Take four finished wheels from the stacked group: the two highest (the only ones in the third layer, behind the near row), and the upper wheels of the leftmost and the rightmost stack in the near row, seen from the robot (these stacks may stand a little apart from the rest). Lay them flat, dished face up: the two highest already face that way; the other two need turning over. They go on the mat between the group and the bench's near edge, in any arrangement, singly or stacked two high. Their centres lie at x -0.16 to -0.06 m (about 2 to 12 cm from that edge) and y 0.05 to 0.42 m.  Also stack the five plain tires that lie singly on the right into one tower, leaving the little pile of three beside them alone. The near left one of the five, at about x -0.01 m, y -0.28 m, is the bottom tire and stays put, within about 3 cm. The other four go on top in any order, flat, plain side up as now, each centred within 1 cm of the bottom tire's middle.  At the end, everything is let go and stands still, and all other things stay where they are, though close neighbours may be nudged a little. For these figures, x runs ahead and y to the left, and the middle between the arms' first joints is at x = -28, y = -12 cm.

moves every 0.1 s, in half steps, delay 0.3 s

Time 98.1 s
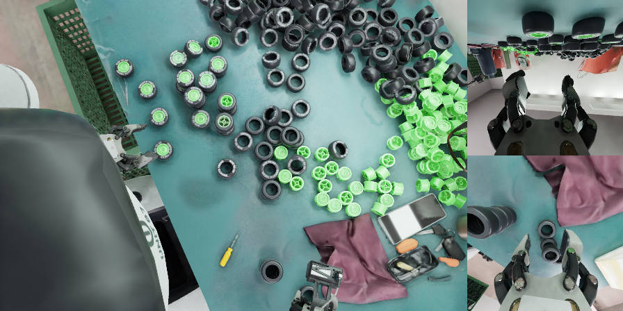C578 R544743218510594533596500472061e501660131 L451733309588537529468500595067e358645263

R501516498
R499512497
R498506499
hold
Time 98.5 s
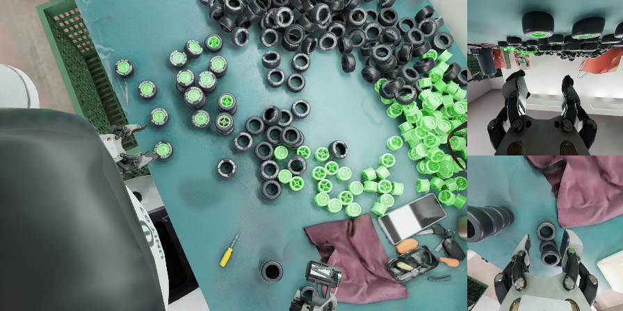C578 R544746218510594533596500472061e501661132 L451733309588537529468500595067e358645263

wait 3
R498516499
R498528499
R498530499
R501520498
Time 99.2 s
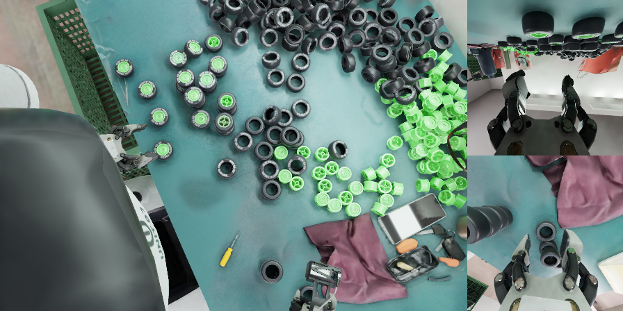C578 R544747218510594533596500472061e501662133 L451733309588537529468500595067e358645263

R500516500
R498514499
R498514499
R498516499
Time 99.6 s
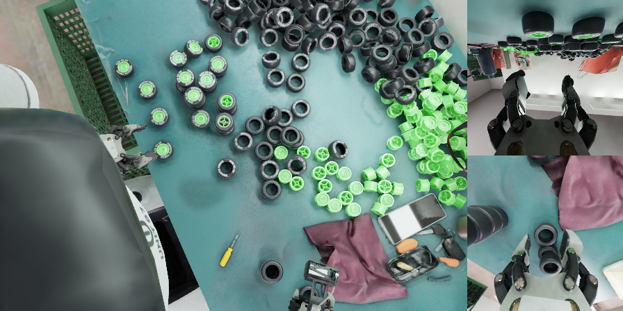C578 R544752217510594533596500472061e501664134 L451733309588537529468500595067e358645263

R500514500
R498510499500500500460
R500506500500500500460
R500504500500500500460
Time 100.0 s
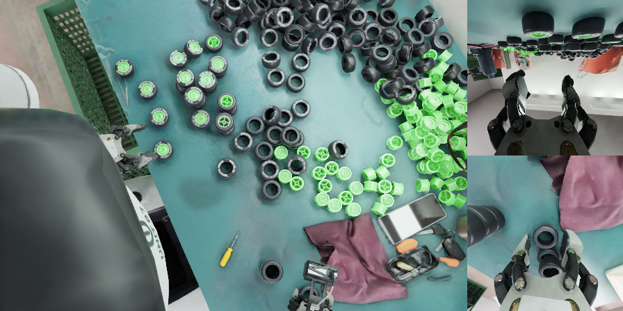C578 R544755217510594533596500472061e500665135 L451733309588537529468500595067e358645263

R500502500500500500460
R500502500500500500460
hold
R497472501
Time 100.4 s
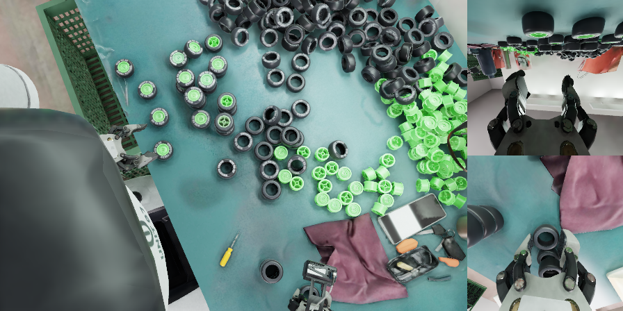C578 R544756217510594533596500473051e500665135 L451733309588537529468500595067e358645263

R495442502
R486414511
R478402518
R458408535
R445420544
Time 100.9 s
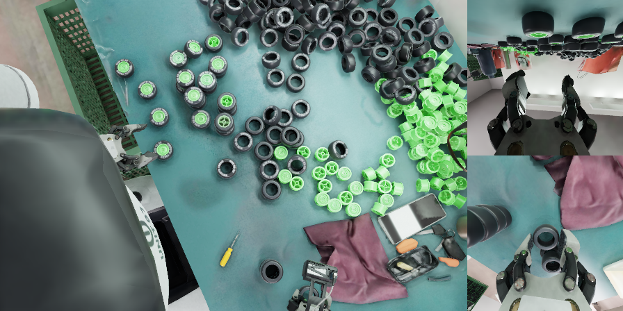C578 R542748218509594533596500472051e501662133 L451733309588537529468500595067e358645263

R437448545
R448470541
R457484532
R465486525
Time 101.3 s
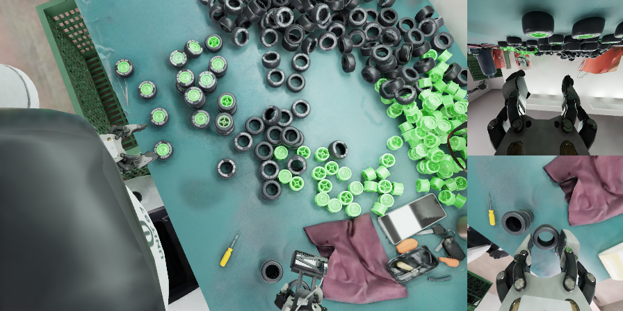C578 R533732224510594532596500472051e501659131 L451733309588537529468500595067e358645263

R476490517
R482502513
R487510512
R487512507
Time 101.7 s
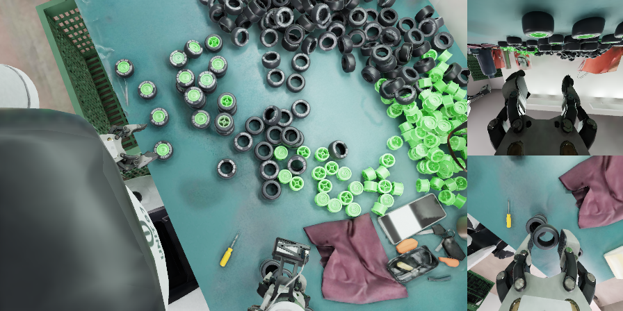C578 R525729230510594533596500473051e501663133 L451733309588537529468500595067e358645263

R489512504
R491512504
R492510507
R490510506
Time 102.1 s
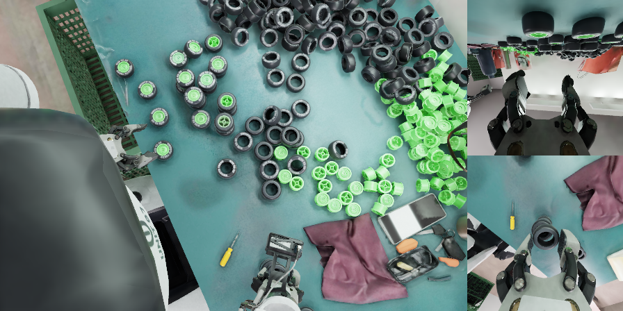C578 R523730232510594533596500473051e501665135 L451733309588537529468500595067e358645263

R495508502500500500514
R497506501500500500511
R500502500500502500509
Re509494500
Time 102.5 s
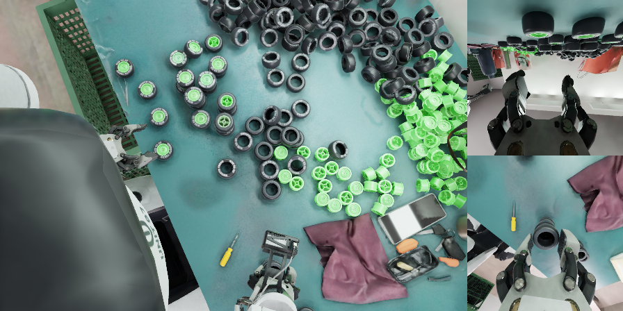C578 R521732233510594533596500473052e500666136 L451733309588537529468500595067e358645263

Re509494500
hold
hold
hold
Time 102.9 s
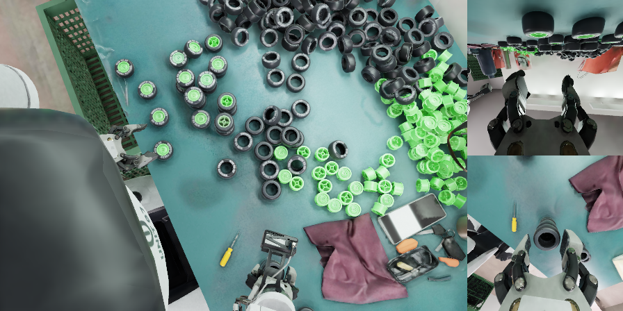C578 R520733233510594533596500472061e501666136 L451733309588537529468500595067e358645263

R504462496
R503426495
R515408483
R520410470
R519446476
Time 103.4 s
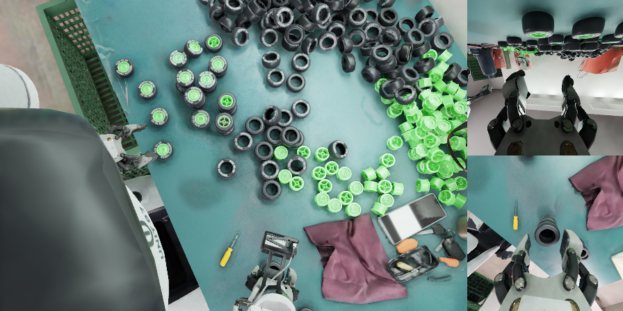C578 R520729232509594533596501472061e502664135 L451733309588537529468500595067e358645263

R511482492
hold
hold
hold
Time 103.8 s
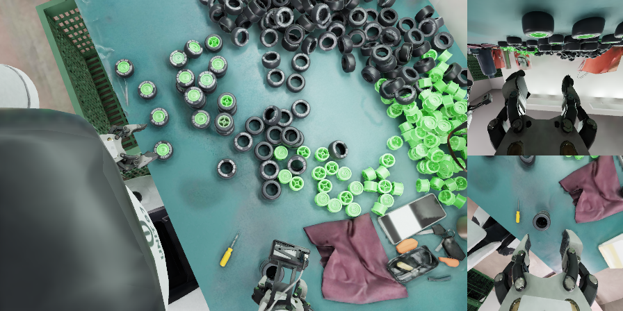C578 R523715229510594533596500472061e504656131 L451733309588537529468500595067e358645263

hold
hold
hold
hold
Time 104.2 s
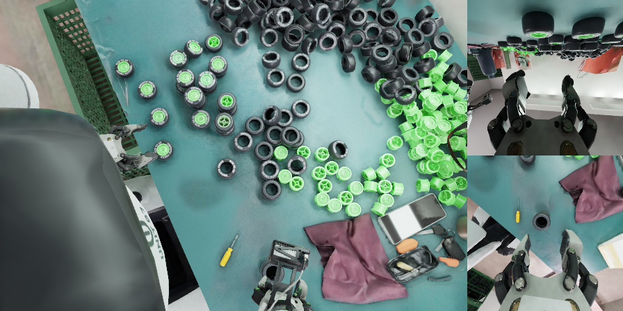C578 R523715229510594533596500472061e504656131 L451733309588537529468500595067e358645263

hold
hold
hold
hold
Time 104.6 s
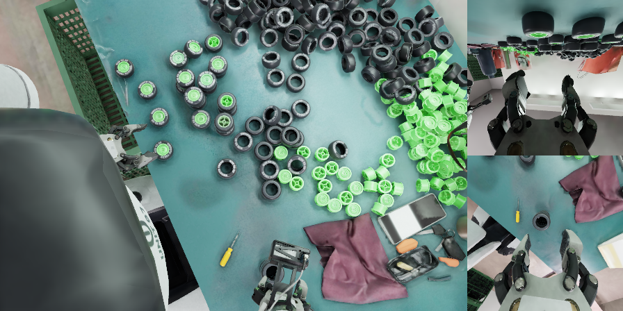C578 R523715229510594533596500472061e504656131 L451733309588537529468500595067e358645263

hold
hold
